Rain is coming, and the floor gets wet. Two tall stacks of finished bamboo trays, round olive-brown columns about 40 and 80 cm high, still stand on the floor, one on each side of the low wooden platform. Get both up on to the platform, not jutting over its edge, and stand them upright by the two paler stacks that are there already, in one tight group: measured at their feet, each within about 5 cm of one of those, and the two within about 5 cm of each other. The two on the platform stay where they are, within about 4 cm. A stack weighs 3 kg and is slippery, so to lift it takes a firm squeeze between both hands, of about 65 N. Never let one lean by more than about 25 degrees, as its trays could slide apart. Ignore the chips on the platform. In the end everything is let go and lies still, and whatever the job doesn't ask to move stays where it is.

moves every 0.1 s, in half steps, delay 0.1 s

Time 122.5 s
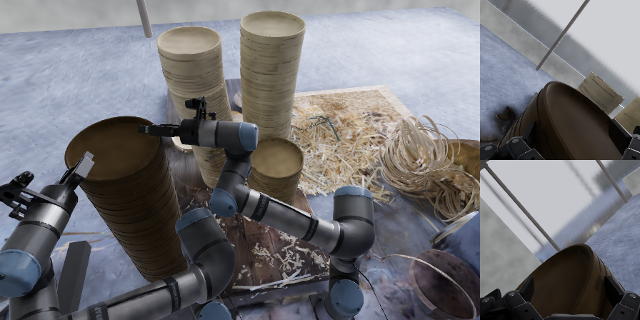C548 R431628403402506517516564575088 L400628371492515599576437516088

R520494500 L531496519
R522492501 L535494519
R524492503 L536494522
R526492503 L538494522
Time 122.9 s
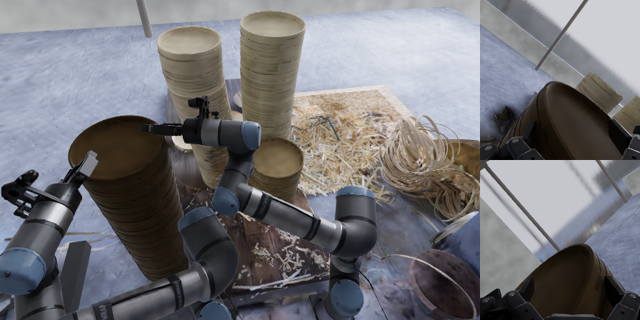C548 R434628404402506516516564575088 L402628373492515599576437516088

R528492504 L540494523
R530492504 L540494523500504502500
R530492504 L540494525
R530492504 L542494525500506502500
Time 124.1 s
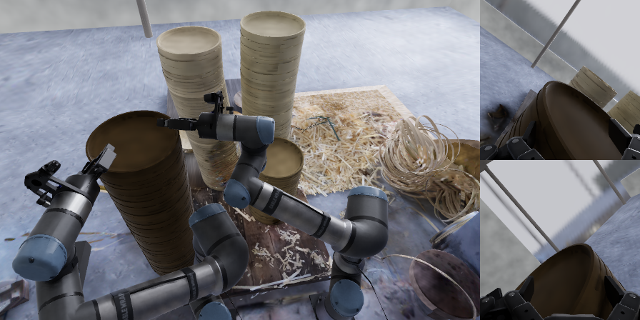C548 R444627409402505517517564575088 L412628378495515599577438513088

R529494506502500500500 L539496527500506502500
R530494504 L539496527500506502500
R529494506502502500500 L539496527500506502500
R531494506 L539496527500506500500
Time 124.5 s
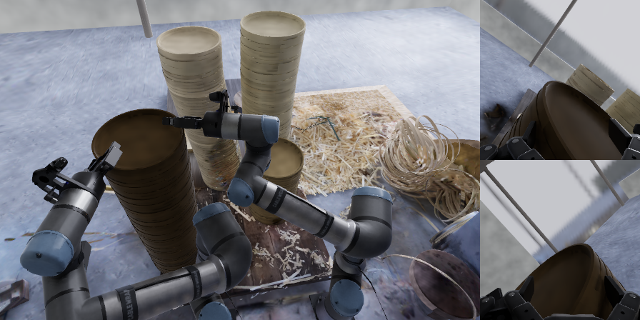C548 R447627411402505518517563575088 L415628381497515599578438512088

R531496506 L539496527500506500500
R531496506500502502500 L539496527498508500500
R531496506 L539496528498508502500
R529496506500502502500 L539496528498508502500
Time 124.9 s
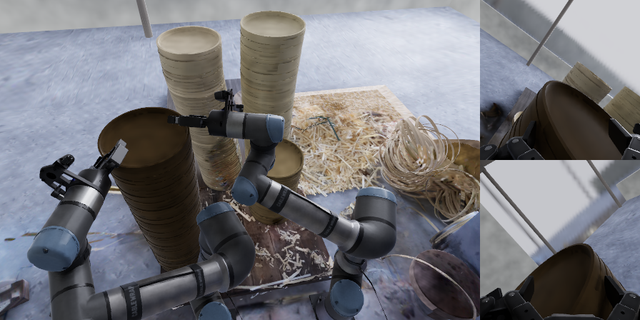C548 R451627413402506520519563575088 L418628383499515599578438510088

R529494506 L539496528500508502500
R529494506502502502500 L539496528500508502500
R529494506 L539496528500508502500
R529494506502502502500 L539496528500508502500
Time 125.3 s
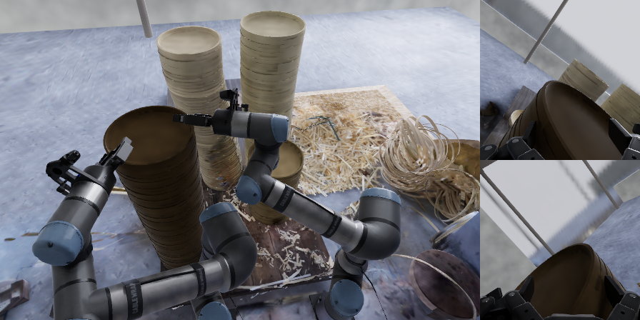C548 R454627415402505521520563575088 L421628385501515599578438509088

R531494508502504500500 L539496530500508502500
R531494508 L539496530500508502500
R531494508500504500500 L539496530500508502500
R531496508 L539496530500508500500
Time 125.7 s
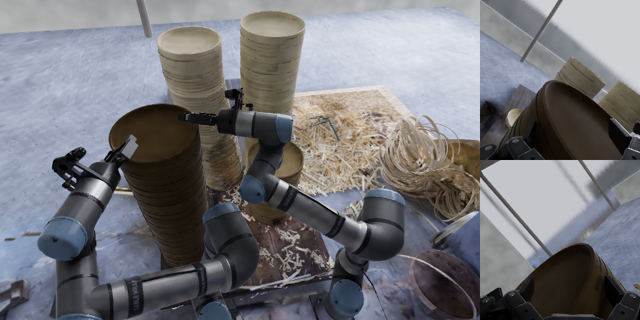C548 R458627416403505523521563575088 L424628388504515599579439506088

R529496510500504502500 L539496530500508500500
R529496510 L537496530498508500500
R529496510502504502500 L537496530498508502500
R529496510502504502500 L536496532498510502500
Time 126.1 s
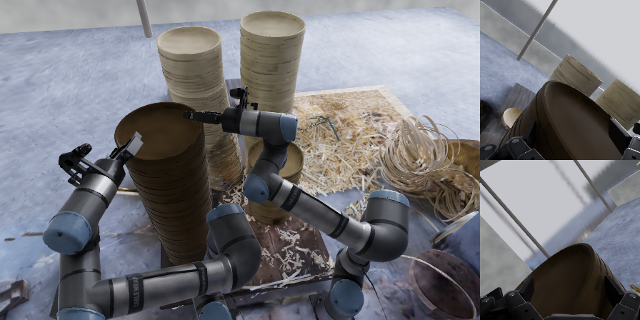C548 R461627418403506525523563574088 L427628391506515599579439504088

R529494508502506502500 L536494532500510502500
R529494510 L536494532500510502500
R529494510500506500500 L536494532500510500500
R529494510 L536494532500510500500
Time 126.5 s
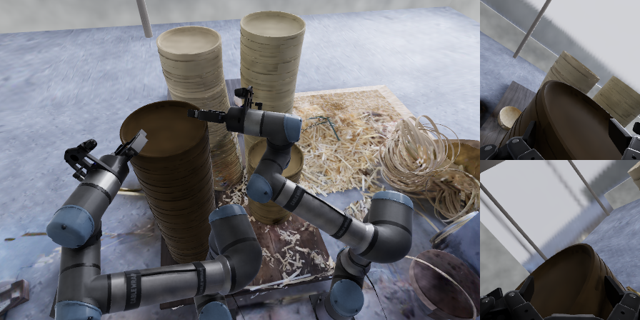C548 R465627421404505528525563574088 L429628394509515598579439502088

R527496510500506500500 L536494532500510502500
R527496510 L534494532500510502500
R527498510502506500500 L534494534500510502500
R527498510502506502500 L534494534500510502500
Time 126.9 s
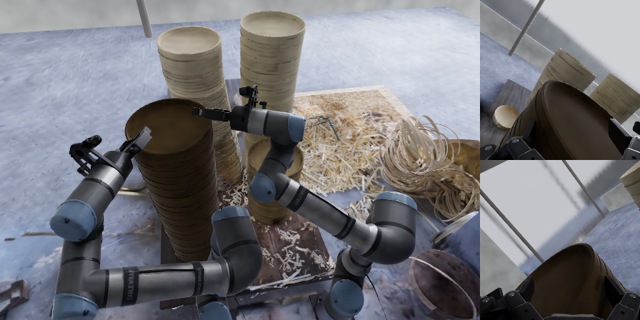C548 R468627423405506531528563573088 L432628397513515598579439499088

R527498510502506502500 L534496534500510502500
R525496509502506502500 L534496534500510500500
R524496511500506502500 L534494534500510500500
R524494511500506500500 L534494534500512500500
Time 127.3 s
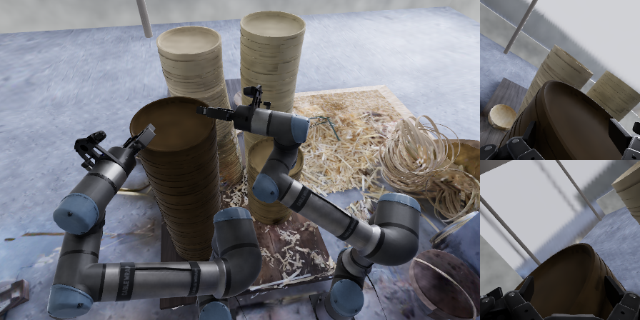C548 R471627425406505534530562572088 L434628400516515598579439496088

R524496511500506500500 L532494531500512502500
R519496506 L529494526500510502500
R517498506500504500500 L528494524500508502500
R515498505 L526494524500508502500
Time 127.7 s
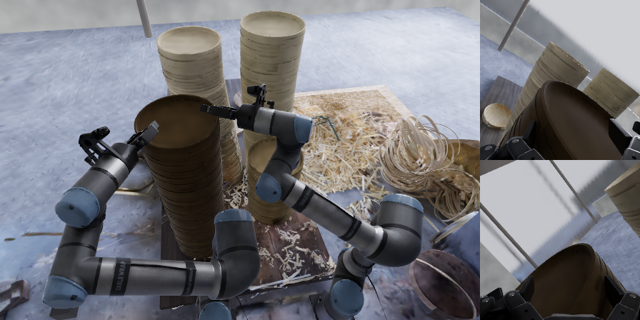C548 R474627427407505537532562571088 L436628404520515597579439493088

R514498503500504502500 L524494521500508502500
R511498504 L524496521500508502500
R512496502500504502500 L524494521500508500500
R512496502 L523494519500506500500
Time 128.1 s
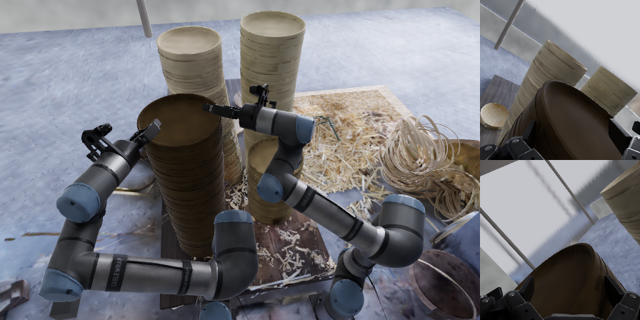C548 R476627428408506539534562570088 L437628406522515596579439491088

R510496500 L521494517
R508496500502502500500 L521496515498506502500
R508496500 L521496515
R506496499 L521496515
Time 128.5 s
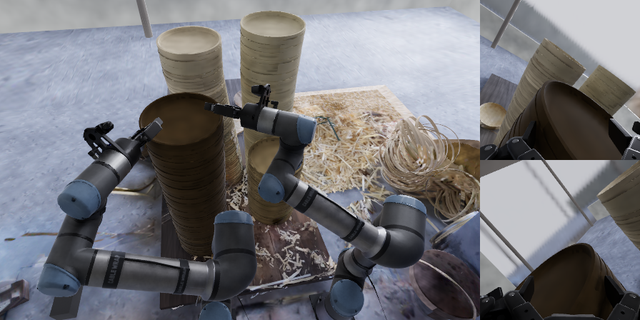C548 R477627429409505541535562570088 L438628408524515596579439490088

R506496499 L520496514
R506498499500500500500 L518494514500504500500
R504498499 L518494512
R504498499500502502500 L518494512500506500500
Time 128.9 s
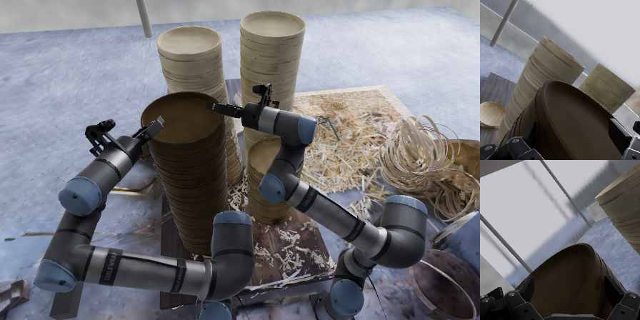C548 R478627430409505542536562570088 L439628409525515596579439489088

R504498499 L518494512
R502498498 L516496510
R503496496 L516496510
R501496494 L514496509
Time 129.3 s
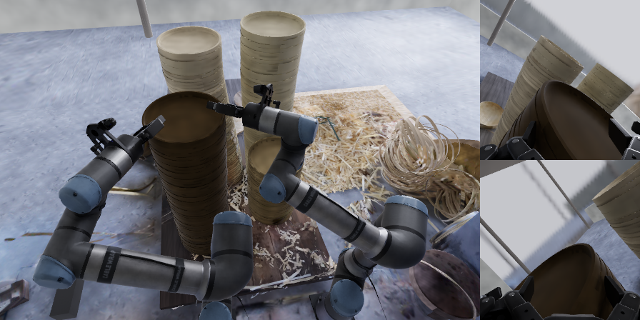C548 R479627430410505544537562569088 L440628410526515595578439488088

R501496494 L514496509
R501498494 L515496507500504502500
R501498496500500500500 L517496508
R503496496 L516496510
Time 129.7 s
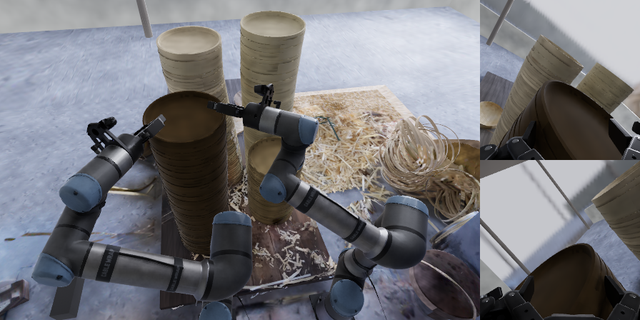C548 R479627431410505544537562569088 L440628411527515595578439487088

R503496496 L517496508
R501496496 L515496507
R501496494 L515496507500504502500
R499496494 L513496505
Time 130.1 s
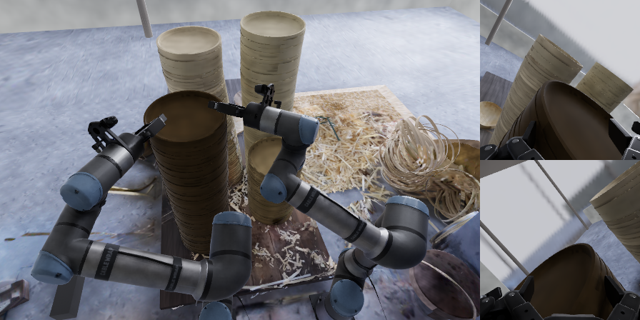C548 R480627431411506545538562568088 L441628411528515595578439487088

R499496494 L513496505
R499496494 L514496503
R497496493 L514496503
R498496491 L512496502
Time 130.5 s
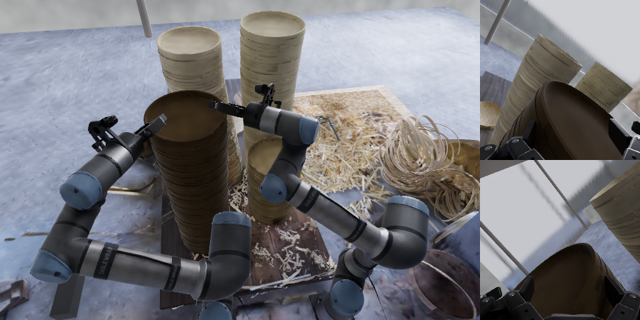C548 R480627431411506545538562568088 L441628412528515595578440486088

R498496491 L512496502
R498496491 L512496502
R498496491 L512498502
R496496491 L512498502
R496496491 L512498502
R496496491 L512496500
R496496491 L510496500
R496496491 L510496500
R496496491 L510496500
R496496491 L510498500
R495496493 L512498502
R497496493 L512498502
R499496494502500502500 L513498505
R501496496 L515498507500504500500
R503496496 L516496511
R504496499500502500500 L516496513
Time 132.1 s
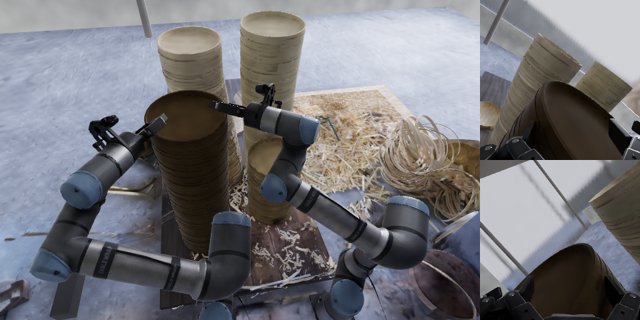C548 R481627432411505545539562568088 L441628412529515595578440486088

R506496499 L517496516500506500500
R506496501500502500500 L519496516500508502500
R508498502500504500500 L519496518500508502500
R509496504 L520496521500508502500
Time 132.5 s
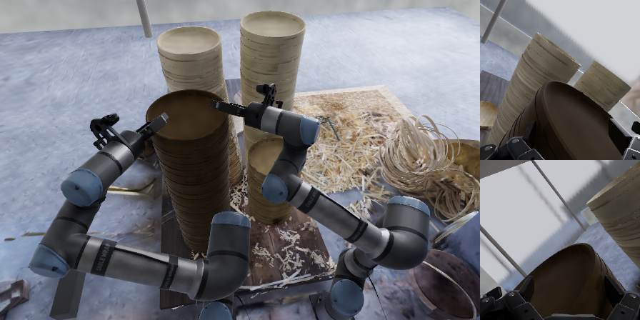C548 R482627432412506547540562568088 L442628414530515594578439485088

R513496505502506502500 L524496523500510502500
R513496505 L523496527500510500500
R513498507500506502500 L523496527500510500500
R513498507500506502500 L523496529500510500500
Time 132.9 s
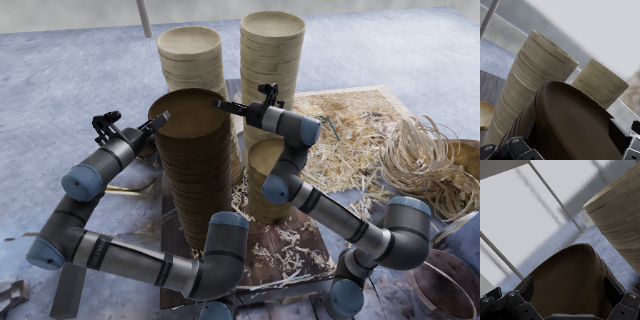C548 R483627434413505549542562567088 L443628416533515593578440482088

R513498509500506500500 L523496529500510502500
R513498509500506500500 L525496530500510502500
R513498509500506500500 L525496530500510502500
R513498509500506500500 L525496530500510502500
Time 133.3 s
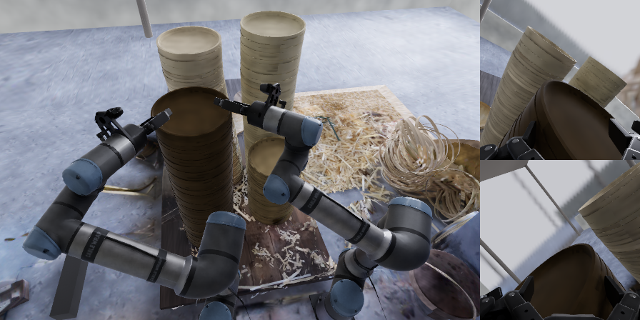C548 R485627436415505552544562565088 L444628419537515592577440479088

R513498509500506500500 L525496530500510500500
R513500509500506500500 L525494530500510500500
R513500509502508500500 L525494530500510500500
R513500509502508502500 L525494530500512500500
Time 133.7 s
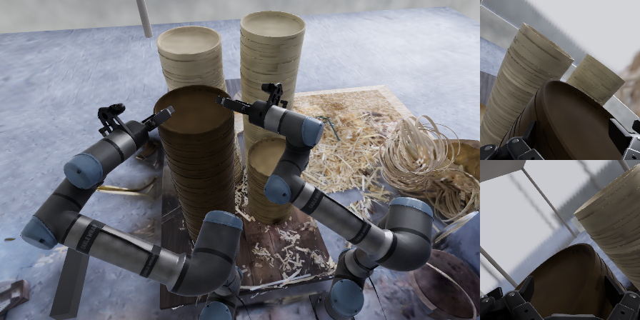C548 R487627437417506555546562564088 L445628423540515590576440476088

R513500509500508502500 L525494530502512502500
R511500508500506502500 L523496529502512502500
R511498508500506500500 L523496527502510502500
R509500508 L521498527500510502500
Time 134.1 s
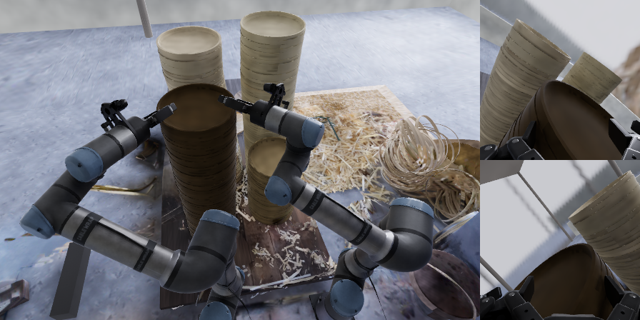C548 R489627439419505559549562562088 L447628426544515589575440473088

R509500508500506500500 L521498527500510500500
R509500508 L521498527500510500500
R509500508500506500500 L521496527500510500500
R509500508500506500500 L521496527500510500500
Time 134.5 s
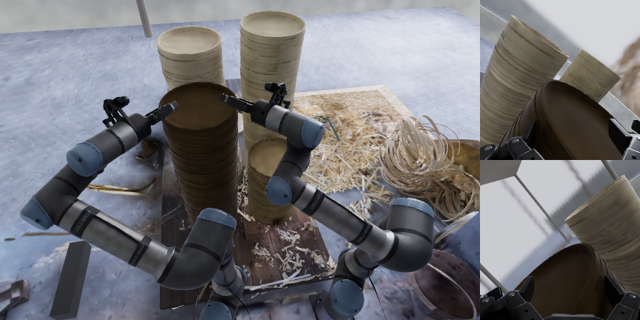C548 R490627441421506561551562560088 L448628429547515587574440471088

R509502508500506500500 L521496525500510502500
R507502507500506500500 L521496525500508502500
R507502506500506502500 L519498524500508502500
R505502505 L519498524502508502500
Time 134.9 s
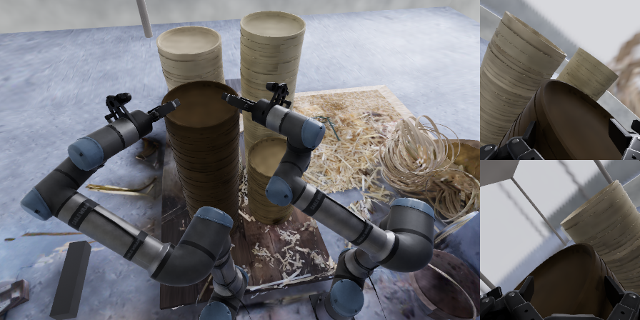C548 R492627443423506564553562558088 L449628432550515585573440468088

R505502505500504502500 L518498522502508500500
R505500505502504502500 L518498522502508500500
R505500505502504500500 L518496522500508500500
R505500505502506500500 L518496522500508500500
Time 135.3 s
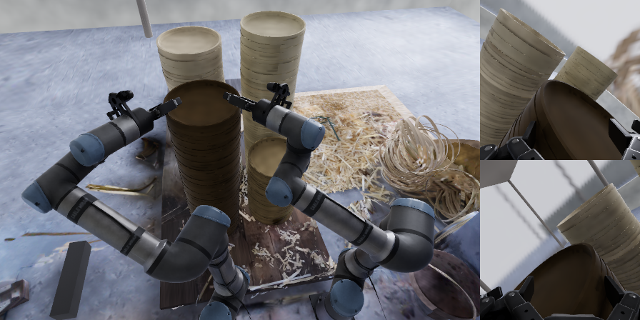C548 R493628444425506566554562557088 L450629435553515584572440465088

R503500505 L518496522500508500500
R503500505500504500500 L518496522500508500500
R503500505500504500500 L516496520500508502500
R503500505 L516496520500508502500
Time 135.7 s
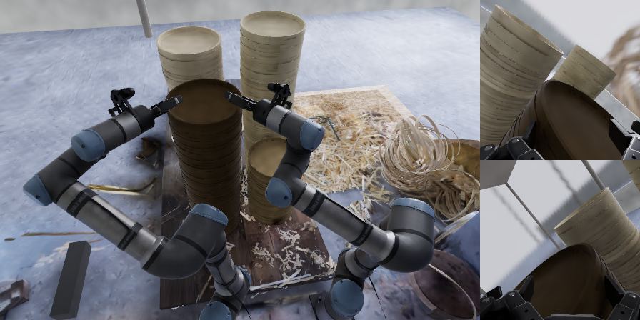C548 R495628445427505568556561555088 L451629438555515582571440463088

R501502504500504500500 L516496520500508502500
R501502504 L517498518500508502500
R501500504500504502500 L517498518500508500500
R501502504500504502500 L517498518502508500500
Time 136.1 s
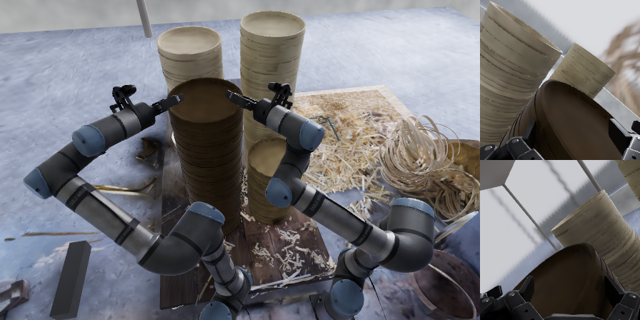C548 R496628446429505570558561554088 L452629440557515581570440461088

R501502504500504502500 L515498517500508500500
R499502506500504500500 L515498517502508500500
R499502506 L515496517500508500500
R499502506500504500500 L515496517500508500500
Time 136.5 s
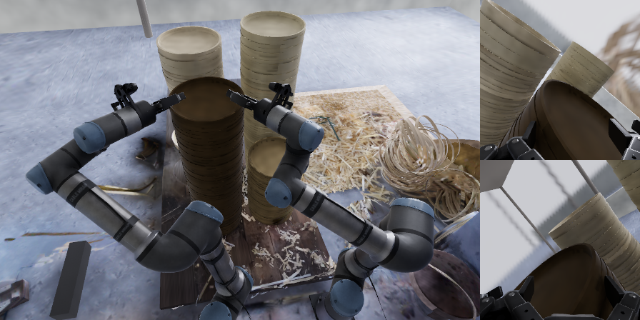C548 R497628448430505572559562553088 L453629442560515579569440459088

R499502506 L515496517500508500500
R499502506500504500500 L515496517500508502500
R499500504 L515498517500508502500
R499500504500504500500 L515498517502506502500
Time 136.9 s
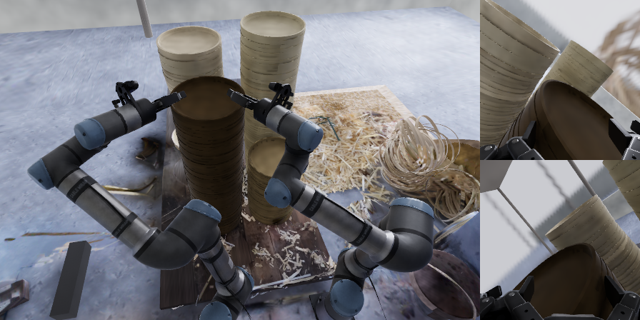C548 R497629449432505573560561551088 L453629445562515577568440457088

R499500504 L515498515500506500500
R499500504500504500500 L515498515500506500500
L514498513
R498500502 L514496511
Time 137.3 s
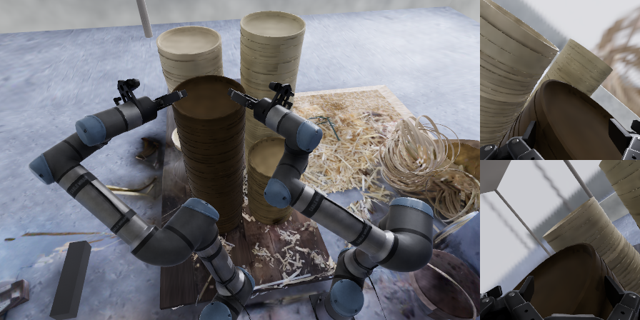C548 R498629450434506575561561550088 L454629447563515576567440456088

R498500502500502502500 L512496511500506500500
R496500501 L512496511
R496500501 L513496509
R496500501500502500500 L511496506
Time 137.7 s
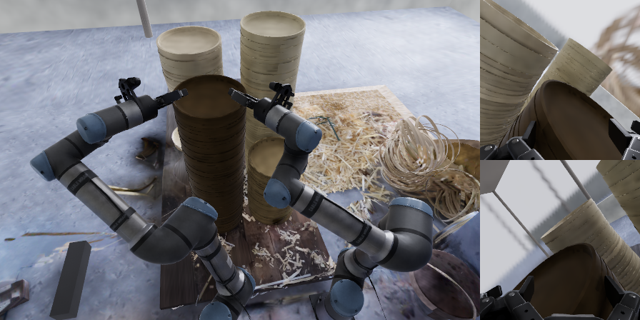C548 R499629450435506576562561549088 L455629448564515575566440455088

R496500501 L511498506
R494500501 L511498506502504502500
R494500499 L511498506
R494500499 L511496506
